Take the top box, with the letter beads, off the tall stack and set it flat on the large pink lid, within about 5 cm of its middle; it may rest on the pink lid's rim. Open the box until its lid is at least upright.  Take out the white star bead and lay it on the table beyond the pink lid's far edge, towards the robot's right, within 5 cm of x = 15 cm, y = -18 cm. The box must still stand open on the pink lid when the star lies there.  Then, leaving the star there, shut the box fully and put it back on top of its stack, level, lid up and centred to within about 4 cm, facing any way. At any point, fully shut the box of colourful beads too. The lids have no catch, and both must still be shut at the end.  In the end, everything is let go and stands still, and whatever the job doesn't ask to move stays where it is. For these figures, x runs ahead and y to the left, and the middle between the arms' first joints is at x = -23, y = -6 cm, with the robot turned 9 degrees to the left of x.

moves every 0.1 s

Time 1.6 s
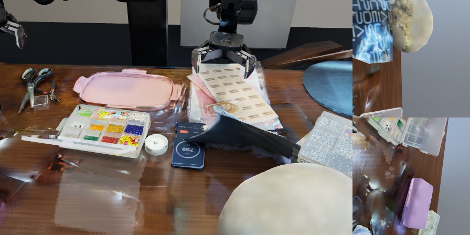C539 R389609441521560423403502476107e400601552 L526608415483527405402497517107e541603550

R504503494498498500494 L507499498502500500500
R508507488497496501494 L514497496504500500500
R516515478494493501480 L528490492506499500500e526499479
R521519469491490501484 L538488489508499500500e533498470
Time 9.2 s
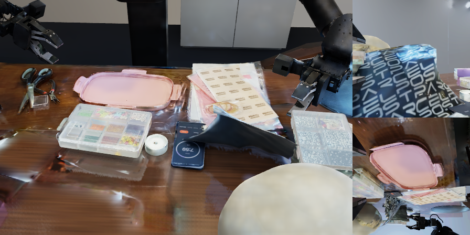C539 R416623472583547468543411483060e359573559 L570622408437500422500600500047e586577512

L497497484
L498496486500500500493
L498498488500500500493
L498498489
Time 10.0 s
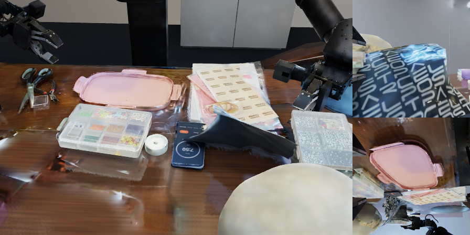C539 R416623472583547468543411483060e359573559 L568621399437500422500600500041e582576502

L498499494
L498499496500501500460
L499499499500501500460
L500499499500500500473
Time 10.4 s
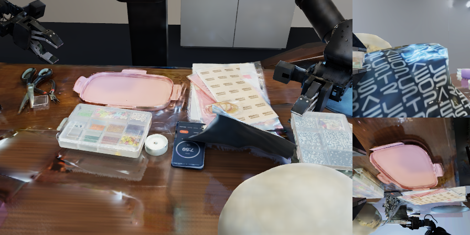C539 R416623472583547468543411483060e359573559 L567621398436500423500600500023e581576500

L500499499500500500478
L500499499499500500478
L500500500500500500478
hold
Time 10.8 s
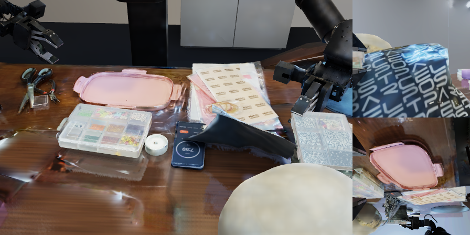C539 R416623472583547468543411483060e359573559 L567621398437500423500600500023e581576500

hold
hold
hold
L500493501
L500486501
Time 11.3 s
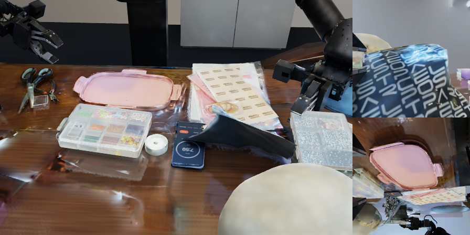C539 R416623472583547468543411483060e359573559 L567620398436501423500600501023e582576502

L505477506
L507473511
L506483509
L503496505
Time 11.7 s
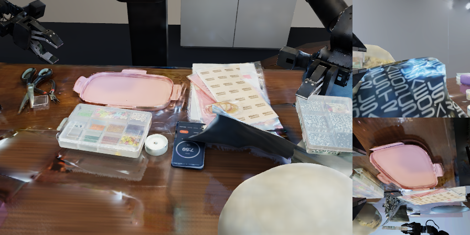C539 R416623472583547468543411483060e359573559 L569612401436501423500600501023e587574509

hold
hold
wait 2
L498497506
L496496513
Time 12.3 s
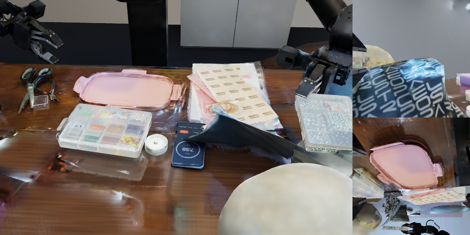C539 R416623472583547468543411483060e359573559 L568611402437500423500600500023e588574512

L491496528
L487495539501502500490
L481495550502503500490
L478496554502502499490
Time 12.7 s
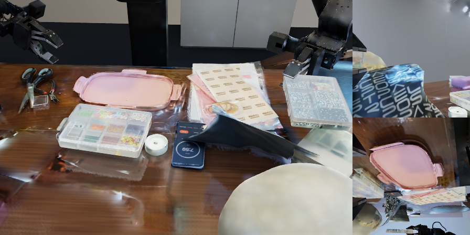C539 R416623472583547468543411483060e359573559 L563607417436499423500600499023e593570529

L469500554503503499490
L462504552503504500490
L454509547503504500490
L449512543503503500490
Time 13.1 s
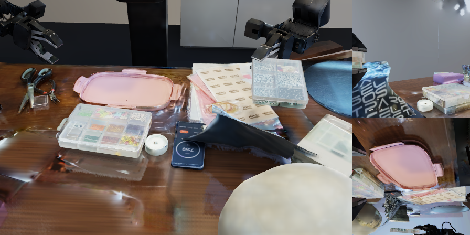C539 R416623472583547468543411483060e359573559 L550608433433502426501600502023e595564544

L445512541502503501490e484512534
L444511539502504501490e482514531
L443511537502503502490
L443511537502503502490
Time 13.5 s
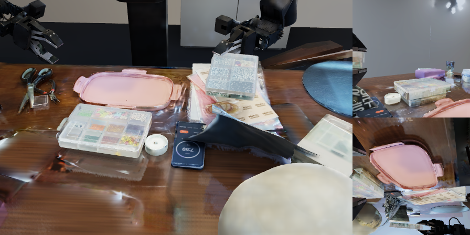C539 R416623472583547468543411483060e359573559 L525614451429504430501600504023e588570558

L442511538502504502490
L442511538502504501490
L442511537503503501490
L442510537503503502490
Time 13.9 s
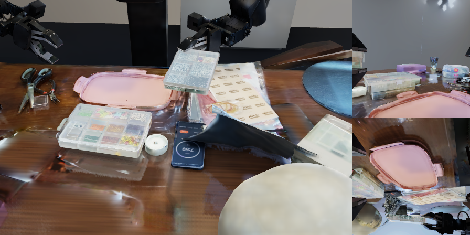C539 R416623472583547468543411483060e359573559 L502619466426506433502600507023e580574566

L442510538502503502490
L442510538502503502490
L446512537503503502490e477510514
L451513536503503501490e479508512
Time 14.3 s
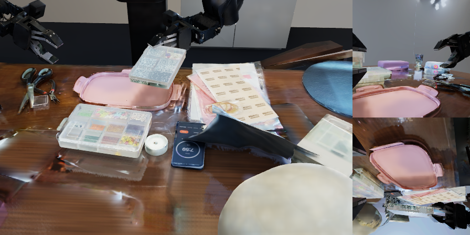C539 R416623472583547468543411483060e359573559 L481624480423507437502600509023e570579573

L459517536502503501490
L465519535502502502490
L473523535502502501490
L477524535
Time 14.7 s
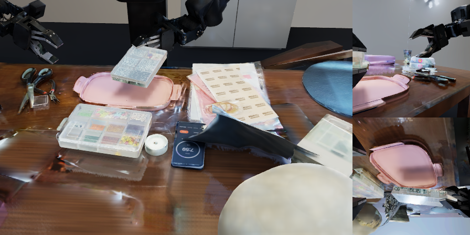C539 R416623472583547468543411483060e359573559 L468632494421507440501600510023e562581578

L481523531502501500490
L482520528
L488514520
L491510515501501501490
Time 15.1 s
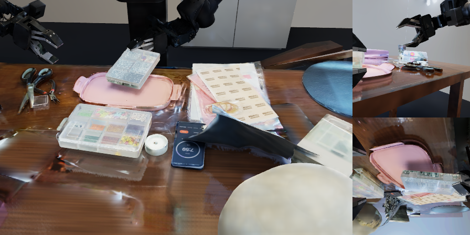C539 R416623472583547468543411483060e359573559 L463639503420508440501599511023e558581580

L495505508
L497501503
L498499500
L498499500
L498499500
L498499500
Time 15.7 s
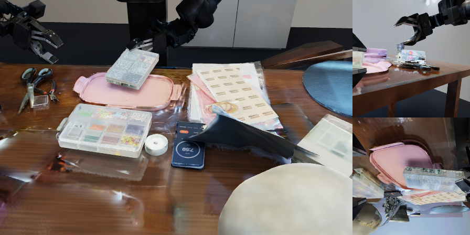C539 R416623472583547468543411483060e359573559 L462640505420508441501599512023e557581580

hold
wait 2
L500504500
L500508500
L500509500
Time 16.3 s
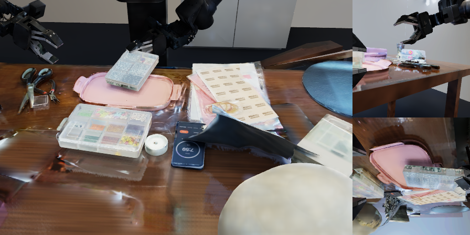C539 R416623472583547468543411483060e359573559 L462642505420507441501599511023e556582580

L500507500
L500507500
L500507500
L500507500
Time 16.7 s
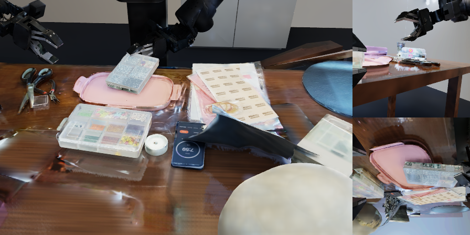C539 R416623472583547468543411483060e359573559 L462644505420508441501599511023e555583579

L500504500500500500514
L499501500500500500512
L500501500501500499510
hold
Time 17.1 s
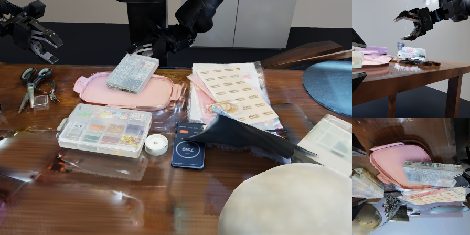C539 R416623472583547468543411483060e359573559 L462645505420507441501599511034e555584579

hold
L501502501
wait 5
L504499508
L508498516
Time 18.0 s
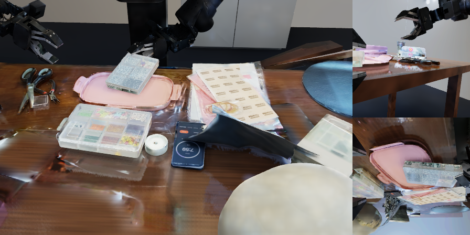C539 R416623472583547468543411483060e359573559 L463645507420508441501599512034e556582579

L511497521
L512497521500501500500
L516498510503505496483
L520499499505508493483
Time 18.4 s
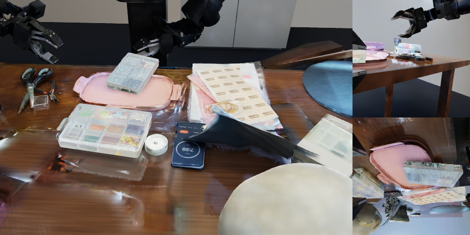C539 R416623472583547468543411483060e359573559 L468645513418513445506599516025e562578581

L521497490504509492478
L519498490504509492486
L510498487502506496487
L502498484500503498495
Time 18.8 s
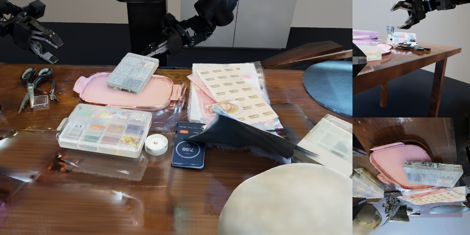C539 R416623472583547468543411483060e359573559 L474645510414523454516597520000e571575576

L496499483
L495499482
L494500482
L494501483
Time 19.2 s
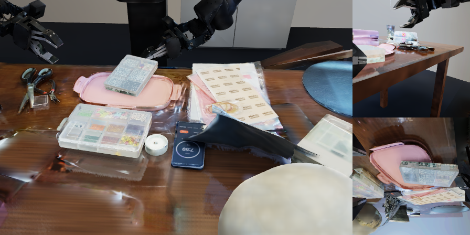C539 R416623472583547468543411483060e359573559 L473645503414524455517596520000e570579573

L494500485
L494500486
L496499492
L498498497
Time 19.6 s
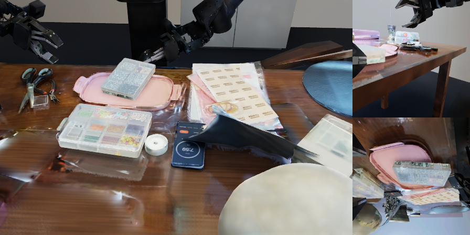C539 R416623472583547468543411483060e359573559 L471646500414524455517597520000e569581571

L502491505499499501500
L505484511
R508503504 L510476509497495505500
R516506507 L514469502493490510500
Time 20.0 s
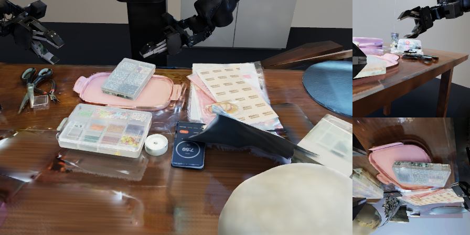C539 R418624473582547468544412483060e360574559 L474638502415517449510598516000e572576573

R524508511502500498500 L524472494494496508500
R527508512502500498500e508505508 L531477487495504505500e533486479
R529509512502500498500 L541483474494515501500e548488452
R529509513503500498500 L544489470496523498500
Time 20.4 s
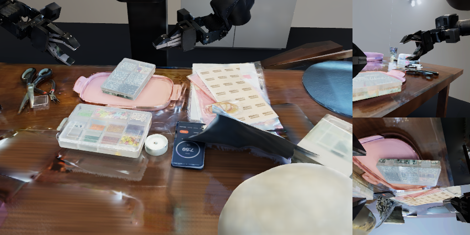C539 R428628477583546469542411480060e364576563 L487629497409508459504599512000e583571564

R529509513503500497500 L549492463494525495500
R529509513502500497500 L548492463494525496500
R529509511 L543493464495522496500
R528509511502500498500 L539493465495519496500
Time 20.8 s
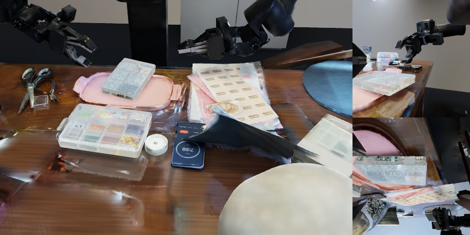C539 R439632482584545471540411478060e369580566 L505627486401511492511599504000e594568540

R525510507 L530494473496515498500
R522513503 L524494476497512498500
R518512499 L516496483498508499500
R515512497 L510496486498505500500
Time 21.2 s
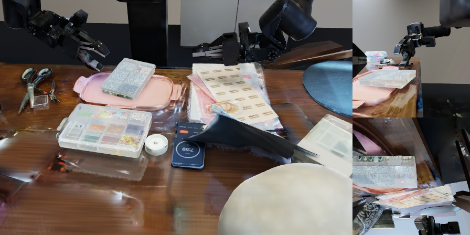C539 R447637484585545472540411477060e374583566 L514625479401514507514599500000e594569529

R508507497 L504498493
R503502497 L500498496
R500500498
hold
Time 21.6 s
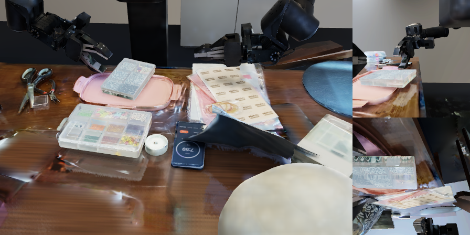C539 R448638483585545471539411477060e376585565 L515625477401514509514599499000e594569527

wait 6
R507504498
R514507497
R517506497
R514503496
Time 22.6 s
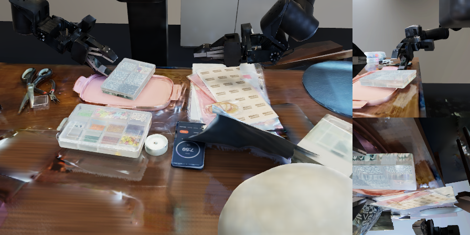C539 R453640482585545471539411477060e378587565 L515625477401514509514599499000e594569527

R510501496
R508499496
R505494498
R503489498
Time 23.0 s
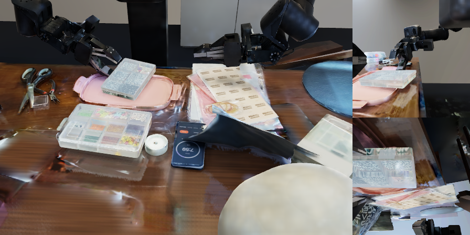C539 R456640481585545471539411477060e380589564 L515625477401514509514599499000e594569527

R502482498
R501479498
R506486497
R511495496
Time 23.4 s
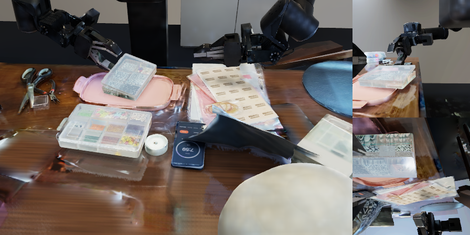C539 R457634479585545471539411476060e379589564 L515625477401514509514599499000e594569527

R514484494
R514470493
R517466492497495503500
R521469492496490506500e490507470
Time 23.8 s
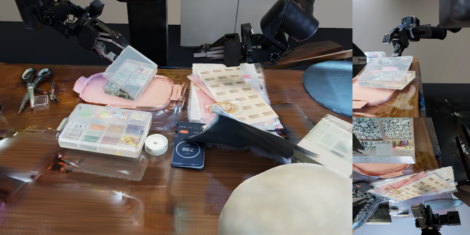C539 R463625477584548474543413478060e380591559 L515625477401514509514599499000e594569527

R524473491494487508500e489510458
R525479492493485510500
R526483492493485510500
R526485491493485510500
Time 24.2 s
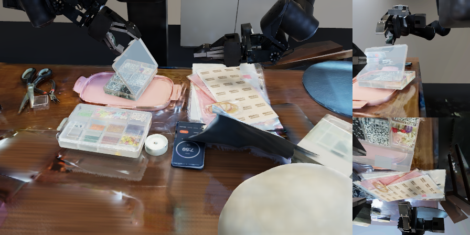C539 R473618475580559487559419494060e379595541 L515625477401514509514599499000e594569527

R526490492493485510500
R526494492492485510500
R526497493492485510500
R525499494492485510500
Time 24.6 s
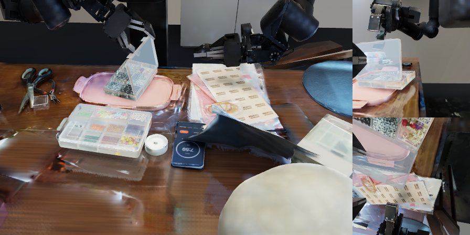C539 R481617473572569496569428511060e383598524 L515625477401514509514599499000e594569527

R525503494493486510500
R524505494494486511500
R524507495494486512500
R524509494494486512500
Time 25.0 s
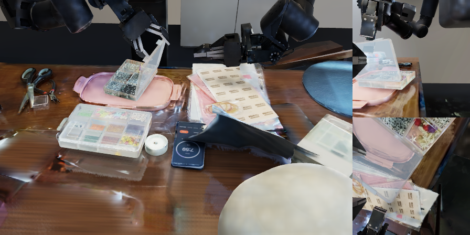C539 R491621471558581503576444533060e393597505 L515625477401514509514599499000e594569527

R508490499495486509500
R491471503496487508500
R481476504494487508492
R480489507494486508492e483473468
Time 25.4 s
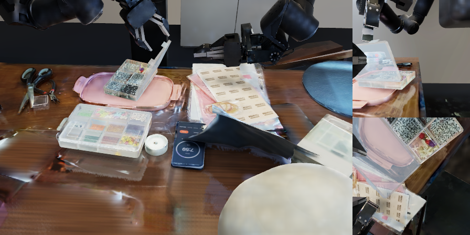C539 R489614472548587509575454547058e396592493 L515625477401514509514599499000e594569527

R479498509495485509488e482470468
R477500506494484511493
R479501508495484510489
R481502508495485510493
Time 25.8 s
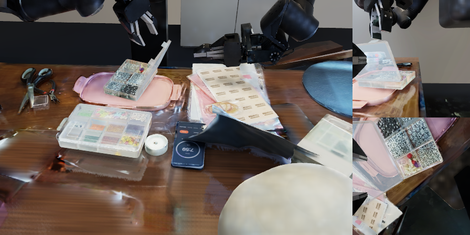C539 R480614477532594513566468568044e391581482 L515625477401514509514599499000e594569527

R485507508495485510489e498472474
R489511508496485509493e502470473
R491516503494485510490
R496520504495484510493
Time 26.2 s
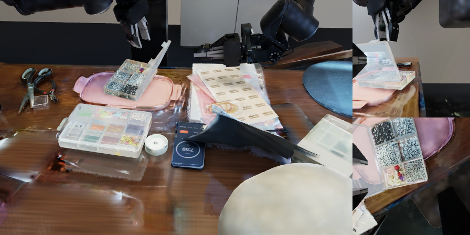C539 R476619480517598513554480582032e394573473 L515625477401514509514599499000e594569527

R501523507496484510490e526484481
R503524506496485510493e528482480
R502523502496488508493
R502522502498492505500
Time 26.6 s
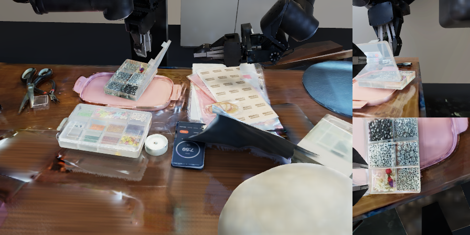C539 R477627482504599510540489591023e403569468 L515625477401514509514599499000e594569527

R501518503499495503500
R501515504500497501500e507499498
R501513504e503498498
R500510500
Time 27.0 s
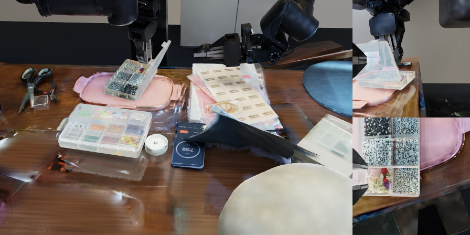C539 R478634483502600509537491593021e406570468 L515625477401514509514599499000e594569527

R500508501
R500507502
R500507502
R501506502
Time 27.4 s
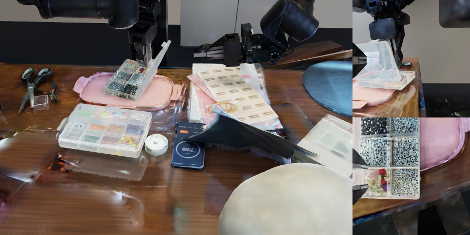C539 R478637483501600509537491593021e407571469 L515625477401514509514599499000e594569527

R501506502e502498499
R501505502e502497498
R499503500
hold
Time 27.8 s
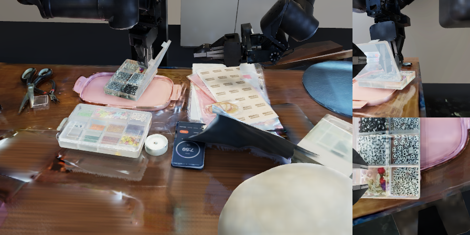C539 R478639483501600509537491593021e407571468 L515625477401514509514599499000e594569527

hold
hold
R502506501
R503511500
R503512501
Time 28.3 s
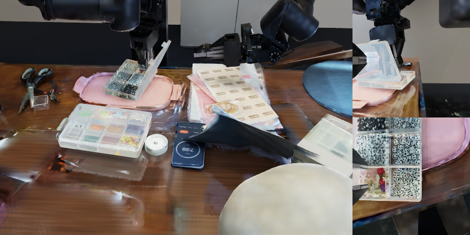C539 R479642483501600509536492593021e408572469 L515625477401514509514599499000e594569527

R502509502
R501507502e502499499
R500506502e502497498
R499505500
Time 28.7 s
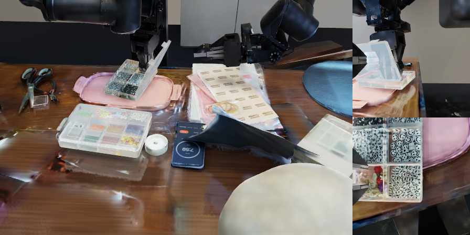C539 R479644484501600509537491593021e409572469 L515625477401514509514599499000e594569527

R500504500
R501505501
R500506501
R500505501
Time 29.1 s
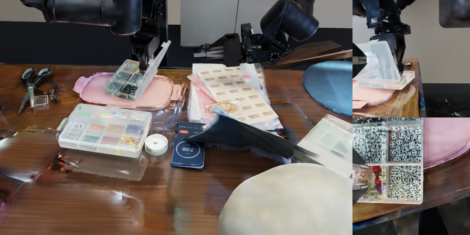C539 R479646483501600509536491593021e409573470 L515625477401514509514599499000e594569527

R500502501500500501479e501497498
R500501501500500501479e501496497
R500500500499500500489
R500500500500500500490
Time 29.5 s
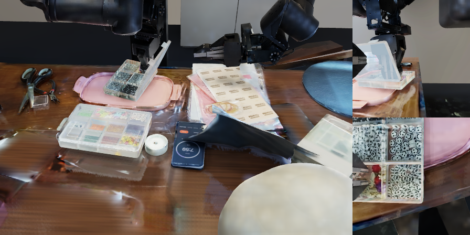C539 R479647484501600509537492593012e409572469 L515625477401514509514599499000e594569527

R499500501500500500490
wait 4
R500492500
R499484499
R497473496
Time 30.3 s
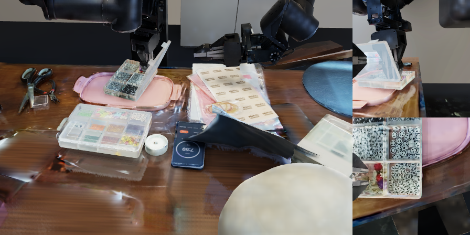C539 R479642485501600510537491592012e409570468 L515625477401514509514599499000e594569527

R494467496
R496479495
R498493496
hold
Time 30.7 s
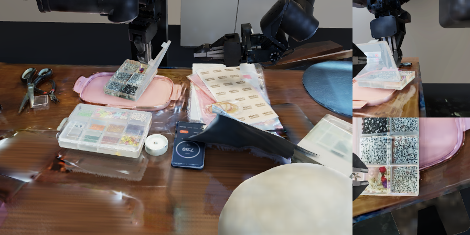C539 R478636484501600509537491593012e406566466 L515625477401514509514599499000e594569527

hold
hold
R494498495
R489496492
R478492485499499500490
